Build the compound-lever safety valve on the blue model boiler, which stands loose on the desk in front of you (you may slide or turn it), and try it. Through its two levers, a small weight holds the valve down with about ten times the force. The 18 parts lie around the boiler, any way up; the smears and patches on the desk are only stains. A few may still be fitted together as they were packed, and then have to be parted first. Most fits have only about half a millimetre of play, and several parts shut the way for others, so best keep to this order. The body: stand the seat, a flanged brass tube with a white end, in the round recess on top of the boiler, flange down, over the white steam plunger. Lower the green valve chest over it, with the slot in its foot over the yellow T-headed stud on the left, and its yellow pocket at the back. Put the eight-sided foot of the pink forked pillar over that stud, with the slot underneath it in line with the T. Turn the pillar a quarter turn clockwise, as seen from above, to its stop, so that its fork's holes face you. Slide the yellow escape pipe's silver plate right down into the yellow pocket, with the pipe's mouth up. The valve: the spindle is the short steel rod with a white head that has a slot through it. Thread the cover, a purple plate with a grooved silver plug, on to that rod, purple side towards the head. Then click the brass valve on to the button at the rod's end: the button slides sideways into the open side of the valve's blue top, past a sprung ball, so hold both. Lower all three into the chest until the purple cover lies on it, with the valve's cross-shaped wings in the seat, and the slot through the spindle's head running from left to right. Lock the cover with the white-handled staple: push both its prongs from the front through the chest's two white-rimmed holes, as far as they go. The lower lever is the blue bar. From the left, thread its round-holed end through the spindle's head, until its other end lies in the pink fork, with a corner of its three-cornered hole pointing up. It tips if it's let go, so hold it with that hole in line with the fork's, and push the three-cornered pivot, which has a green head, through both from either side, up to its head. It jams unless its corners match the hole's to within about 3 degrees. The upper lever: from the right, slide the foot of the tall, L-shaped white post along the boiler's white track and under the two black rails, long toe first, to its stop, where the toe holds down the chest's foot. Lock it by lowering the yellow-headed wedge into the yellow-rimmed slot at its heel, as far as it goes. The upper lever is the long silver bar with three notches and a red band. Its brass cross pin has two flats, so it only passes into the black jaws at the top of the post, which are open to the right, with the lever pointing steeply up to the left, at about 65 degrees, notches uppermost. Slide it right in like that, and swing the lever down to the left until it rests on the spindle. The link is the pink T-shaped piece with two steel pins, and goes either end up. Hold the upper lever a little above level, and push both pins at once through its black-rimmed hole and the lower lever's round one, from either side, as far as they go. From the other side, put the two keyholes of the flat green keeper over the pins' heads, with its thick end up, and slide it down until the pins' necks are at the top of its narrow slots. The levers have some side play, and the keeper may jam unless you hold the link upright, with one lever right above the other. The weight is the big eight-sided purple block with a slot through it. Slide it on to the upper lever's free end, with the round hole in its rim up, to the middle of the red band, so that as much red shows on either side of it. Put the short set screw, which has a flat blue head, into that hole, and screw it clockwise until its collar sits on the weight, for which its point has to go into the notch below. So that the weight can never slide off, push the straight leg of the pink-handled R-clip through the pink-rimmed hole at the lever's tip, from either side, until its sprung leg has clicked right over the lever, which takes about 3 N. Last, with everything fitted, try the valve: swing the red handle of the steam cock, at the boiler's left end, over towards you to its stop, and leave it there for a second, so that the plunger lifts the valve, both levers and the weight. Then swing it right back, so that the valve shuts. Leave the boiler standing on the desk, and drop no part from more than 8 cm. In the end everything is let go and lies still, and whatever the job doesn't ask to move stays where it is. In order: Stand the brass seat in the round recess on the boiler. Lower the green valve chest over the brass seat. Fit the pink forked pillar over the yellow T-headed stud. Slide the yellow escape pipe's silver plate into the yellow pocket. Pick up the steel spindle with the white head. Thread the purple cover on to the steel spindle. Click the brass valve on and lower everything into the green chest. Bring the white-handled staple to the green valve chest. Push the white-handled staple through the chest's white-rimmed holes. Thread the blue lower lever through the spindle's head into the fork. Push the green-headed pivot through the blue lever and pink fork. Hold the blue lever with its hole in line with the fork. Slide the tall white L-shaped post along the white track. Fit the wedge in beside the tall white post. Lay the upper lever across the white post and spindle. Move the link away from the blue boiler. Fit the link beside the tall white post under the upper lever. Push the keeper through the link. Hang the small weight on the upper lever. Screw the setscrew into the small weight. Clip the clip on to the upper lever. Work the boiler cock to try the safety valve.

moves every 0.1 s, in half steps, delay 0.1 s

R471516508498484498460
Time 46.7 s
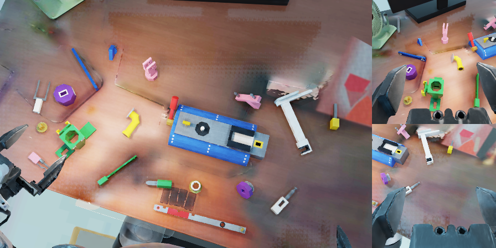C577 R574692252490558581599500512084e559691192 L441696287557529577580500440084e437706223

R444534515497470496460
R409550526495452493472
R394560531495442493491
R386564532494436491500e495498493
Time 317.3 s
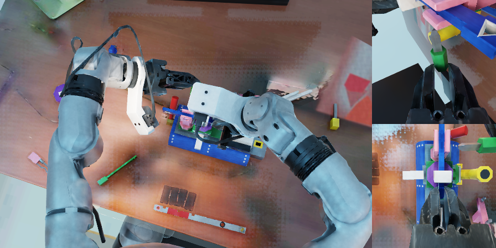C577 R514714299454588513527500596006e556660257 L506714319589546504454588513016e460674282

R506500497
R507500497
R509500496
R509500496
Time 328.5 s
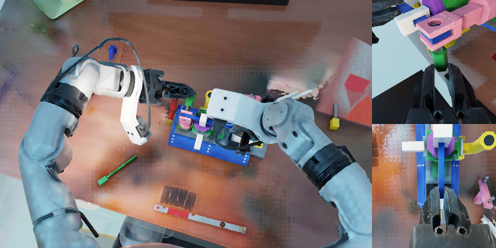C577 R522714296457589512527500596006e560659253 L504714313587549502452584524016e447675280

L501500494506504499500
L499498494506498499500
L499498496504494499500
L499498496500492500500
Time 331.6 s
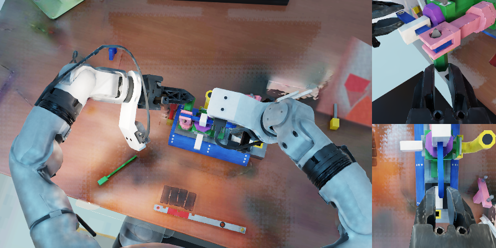C577 R523714297457589513528499596019e560659253 L504714311587550503451584525016e443675278

L501498504
hold
hold
hold
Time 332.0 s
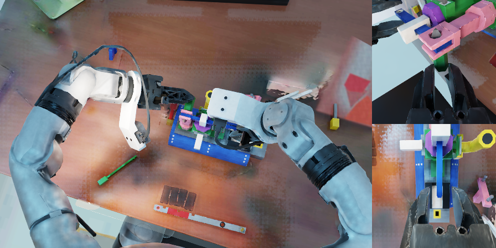C577 R523715297457590513528499596026e560659253 L504714311587549503451584525016e443675278

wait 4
L500498498
L499500494498500500500
L498500492
L498500490498502500500
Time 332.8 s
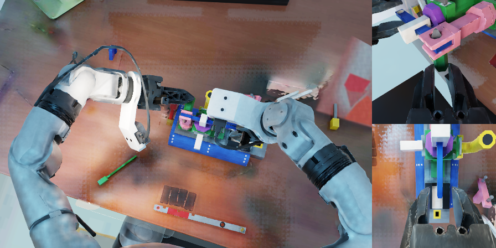C577 R523715297457589513528499596026e560659253 L504714311587549503451584525016e443675278

L500500490502504500500
L498498490
L498498488506500499500
L497498486502498500500
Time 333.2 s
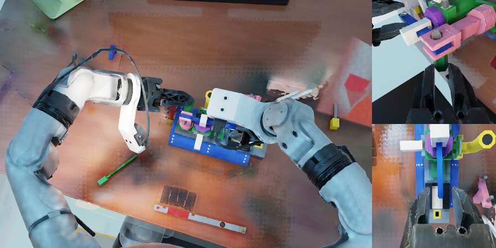C577 R523715297457589513528499596026e560659253 L503714310587549504452584526016e441675277

L496498489500496500500
L498500490494500501500
L498502490492502502500
L498504492492504502500
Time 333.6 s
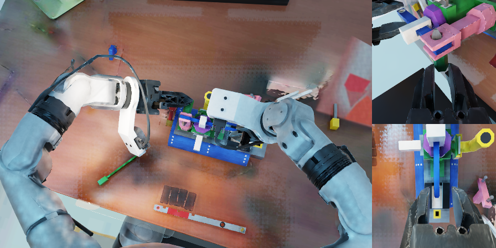C577 R523715297457589513528499596026e560659253 L503714310587549507451583526016e439676275

L500502492494508501500
L502502491498508500500
L502500491500508500500
L500500492
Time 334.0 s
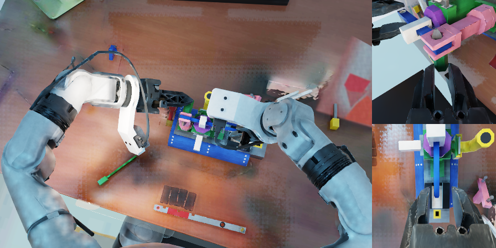C577 R523715297457589513528499596026e560659253 L503714310587549505451584525016e440676276

L500500492502502500500
L500500492
L498502492498502502500
L500502492
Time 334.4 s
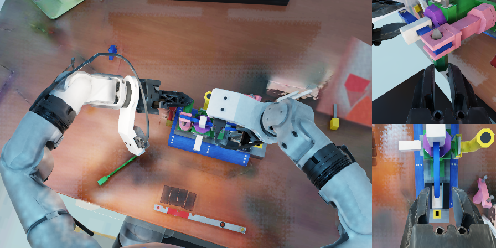C577 R523715297457589513528499596026e560659253 L503714310587548506452584527016e440676276

L500502492
L500502492
L500502492
L500500500500500500500
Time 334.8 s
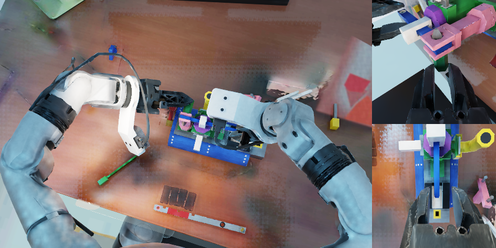C577 R523715297457589513528499596026e560659253 L503714310587549506451583526016e440676276

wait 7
L500500498500500500521
L500500498500500500521
L500500500500500500513
L499498504
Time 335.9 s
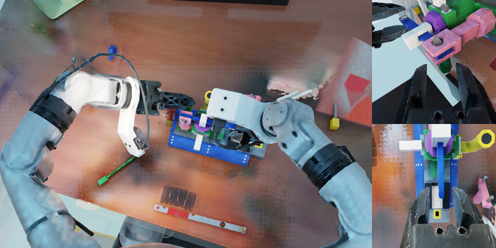C577 R523715297457589513528499596026e560659253 L503714309587549505451583526035e440676276

L499498504
L499498504
L501498504
L501498504
L501498504
L501498504
L501498504
L501498504
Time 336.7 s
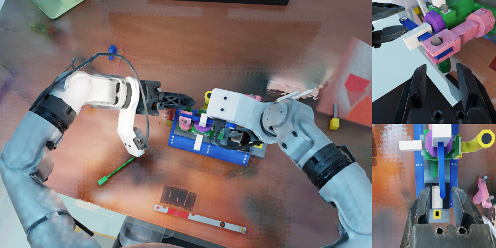C577 R523715297457589513528499596026e560659253 L503714309587549505451583526036e440676276

hold
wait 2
R509480496 L480486502
R519458494 L457474500
R540470498503516506512 L449472488480492494500
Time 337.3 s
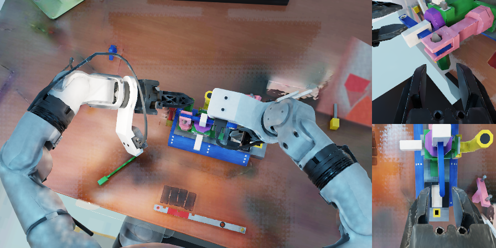C577 R523714297457589513527499596026e561658253 L502713309587549506451583526036e439675276

R554494504509532513512 L460474473463486487500
R567528509512550520506 L473478465445476478500
R571544517517560523500 L476484462436472476500
R572552523521564524500 L482488459430470473500
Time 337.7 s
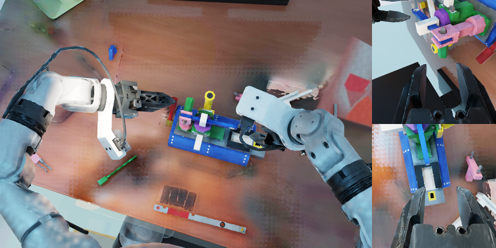C577 R535714297457586527548497588037e567659246 L493709306590544506456590501036e433673272

R575550528523566524500 L484486458430470473500
R578548532525566524500 L482486461430470473500
R582546535525568524500e506566460 L484486460430470473500
R577540530522562520500e500562467 L482490461430470475500
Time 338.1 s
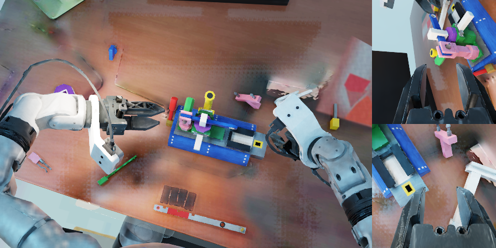C577 R546724299460578549575496566037e571667238 L490707300594534507471588463036e428673267

R570532525520554519500 L480492461428470475500
R545508522514532509500 L480492461428468475500
R523500512507516505500 L480492461428468475500
R509496502 L480494459428468475500e475484458
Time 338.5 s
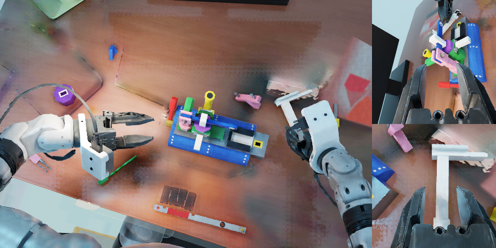C577 R557731303472568568592499539037e571677233 L486704293596523514496564423036e423670260

R502500500 L480494459428470475500e480482461
L481490463430470475500
L483482467432470475500
L481496465435472478500
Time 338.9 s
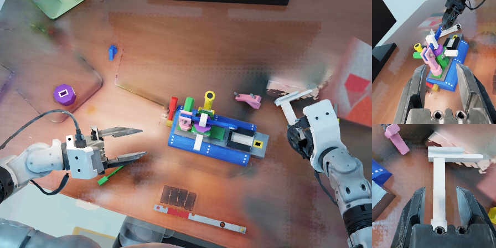C577 R558731304473567569593498538037e571677234 L482702287596517524519527406036e419666254

L483498467441476481500
L489502476463486489500
L495504485481494496500
L498506488492500500500
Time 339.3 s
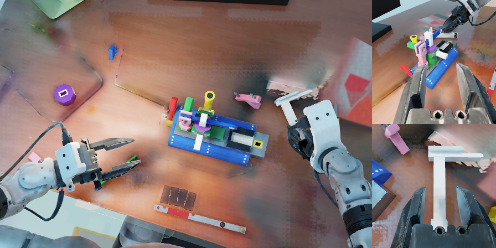C577 R558731304473567569593499537037e571677233 L480701283593515532533498406036e418662251

L496508489
L496508491
L496508491
L496508491
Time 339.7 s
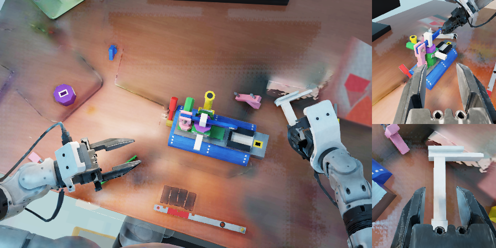C577 R558731304473567569593499537037e571677233 L480700283594514532533496406036e418662250

L496508491
L496508491
L496508491
L498508492
L499506494
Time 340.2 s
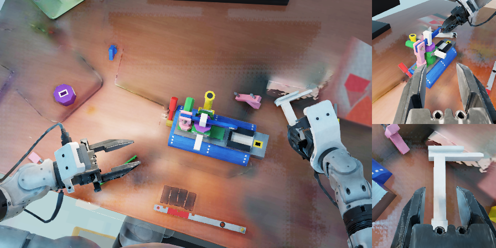C577 R558731304473567569593499537037e571677233 L480701283593515532533495406036e418662250

L499504496
L499502496
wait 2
R497504507
R496510511
R497514515
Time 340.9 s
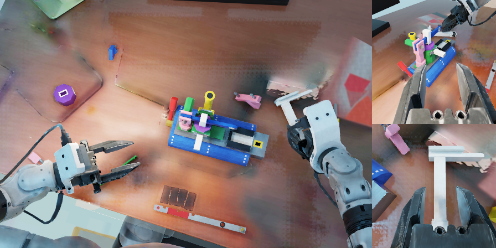C577 R558732304473567569593500537037e571677234 L479701282593516532533494406036e418662250

R497512515
R496512513
R498512511
R498512509
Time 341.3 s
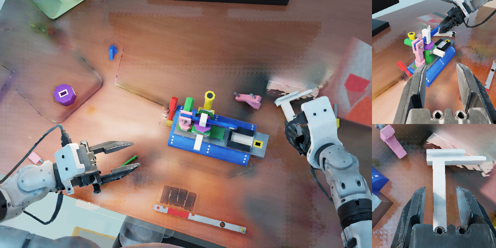C577 R557733307473567570593500536037e569679236 L479701282593516532533494406036e418662250

R496510509
R496508509502498500500
R496506509
R496506509
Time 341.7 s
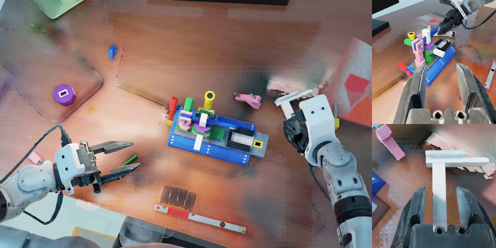C577 R557735308473566570593500536037e568681237 L479702282593516532533494406036e418662250

R495508507
R495508507
R497506505
R495506505
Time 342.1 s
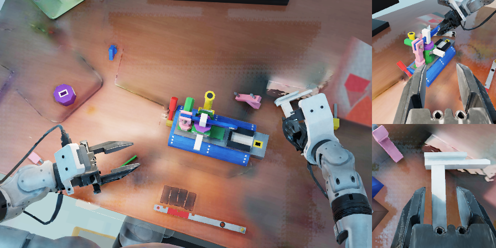C577 R557736309473566570593501536037e567681238 L479702282593516532533494406036e418662250

R493506507
R491508508
R495508507
R495508507
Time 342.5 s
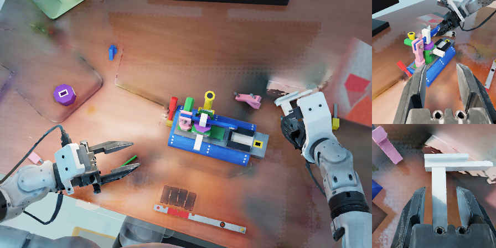C577 R556737310473566570593501535037e565682240 L479702282593516532533494406036e418662250

R495506507
R495504505500498498462
R496502503500496498462
R496502503500496498477
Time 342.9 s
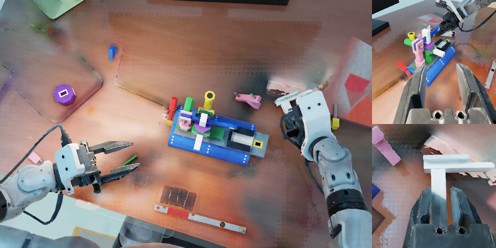C577 R556738311473566570594501535023e564683240 L479702282593516532533494406036e418662250

R496502501500496498485
R494502501500498498485
R494502501500498498485
R494502501
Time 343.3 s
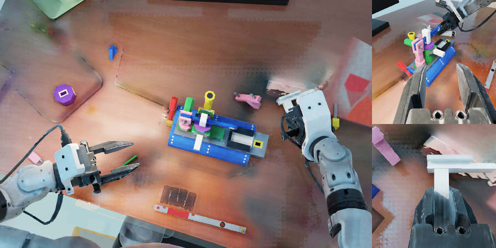C577 R556738311473566570593501536016e564683241 L479702282593516532533494406036e418662250

R494502499
R494502499
R494502499
hold
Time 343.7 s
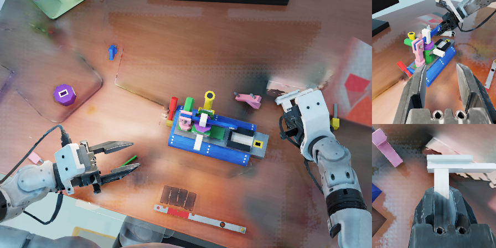C577 R555737311472565571593501536016e564683241 L479702282593516532533494406036e418662250

hold
hold
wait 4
R498470498499494494490
R497436496500490490490
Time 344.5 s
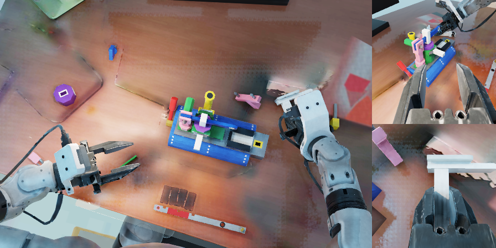C577 R555737311473566570593500537016e565682241 L479702282593516532533494406036e418662250

R486432491501474473490
R475450485501460461490
R474468481502452449490
R481476477502450447490
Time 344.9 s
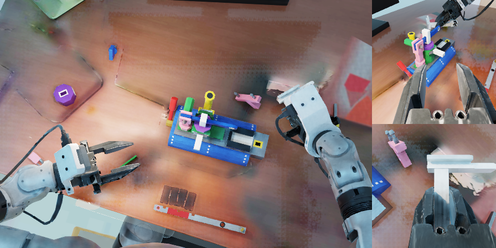C577 R555727309474570566584483551016e569674239 L479702282593516532533494406036e418662250

R484478479503450444490
R486480480503450444490
R486484478501450445490
R488486480501452445490
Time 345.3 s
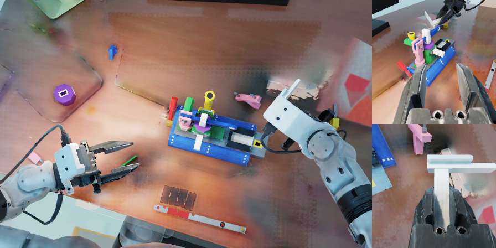C577 R552722306480577560555458572016e571667239 L479702282593516532533494406036e418662250

R488488478501452445490e502484500
R490490478503452444490e502486498
R491486483505450444490
R491484485505450444490
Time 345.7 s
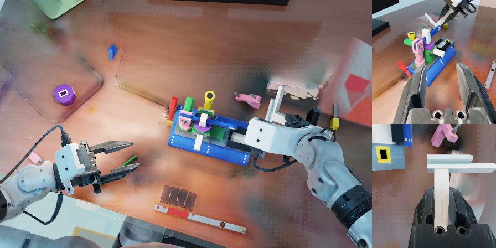C577 R550720302488582556515446583016e571663240 L479702282593516532533494406036e418662250

R491490483503450444490
R492492481503452444490
R492494481505452444490
R492496481505452444490
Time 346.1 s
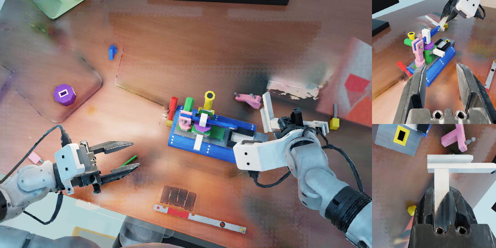C577 R548718300499583556472446579016e570658242 L479702282593516532533494406036e418662250

R490498482503450444490
R488500482503450444490
R488502482503450442490e492498514
R488504480503450444490e491502514
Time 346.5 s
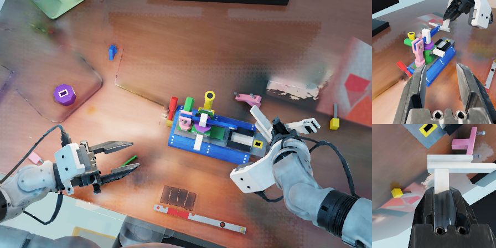C577 R547717297508581559438458566016e568655244 L479702282593516532533494406036e418662250

R487506484505448444490
R486510482505448444490
R491512483505456450490
R493510485504462456490
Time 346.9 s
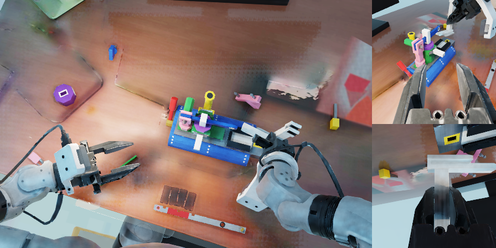C577 R544718293516575564409486539016e566655247 L479702282593516532533494406036e418662250

R496506491501478475490
R497504494500490488490
R499504496
hold
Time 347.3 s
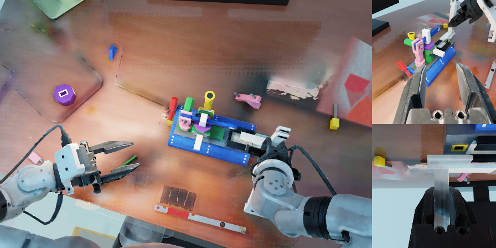C577 R544719292518572567404499527016e564655250 L479702282593516532533494406036e418662250

hold
hold
R500506498500498500507
R500508498
R500510498498500500500
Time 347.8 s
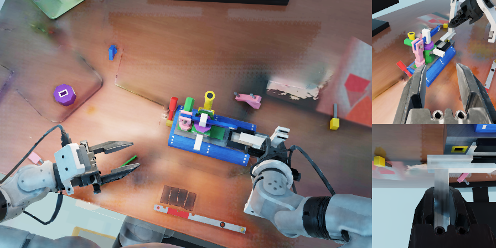C577 R543719292518572567404500526016e564656250 L479702282593516532533494406036e418662250

R500510500
R502510500
R502510498498502500500
R502506498
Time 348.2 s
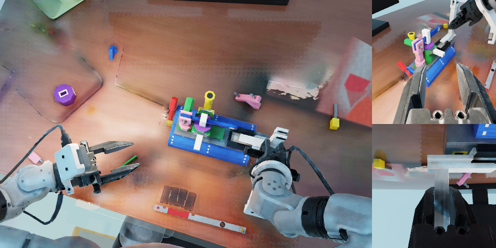C577 R543721292518572567403501526016e564657250 L479701282593516532533494406036e418662250

R502504498
R502504498
R502504498
R502504498
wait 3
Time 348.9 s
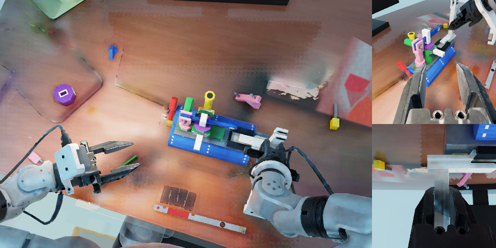C577 R543721292519572567404500526016e563657250 L479701282593516532533494406036e418662250

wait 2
R502504500
R502506500498502500500
R500506500
R500506500
R498506502
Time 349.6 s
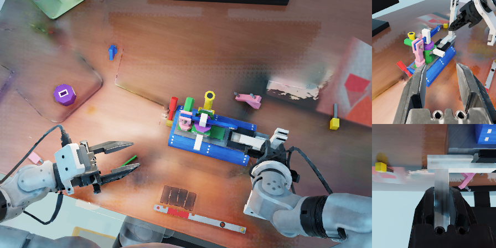C577 R544722292519573566404501527016e563658250 L479701282593516532533494406036e418662250

R500506502
R500500500
R500500500
hold
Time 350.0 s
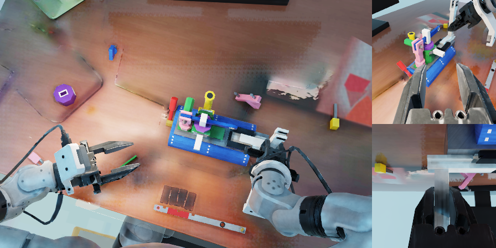C577 R544723292519572566404500528016e563658251 L479701282593516532533494406036e418662250

hold
R496500499500500500508
R494500499
R492500500
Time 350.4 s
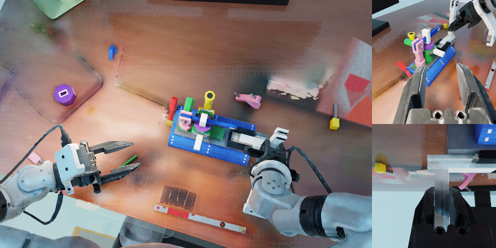C577 R544723292519572566404500528016e563658251 L479701282593516532533494406036e418662250

R490500500
R488500500
R488500500
R488500502
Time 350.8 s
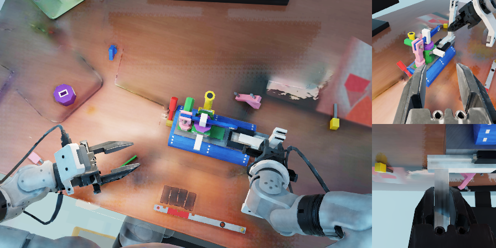C577 R543723292520572566404501528016e562658251 L479701282593516532533494406036e418662250

R490500502
R490500502
R492500502
R492500502
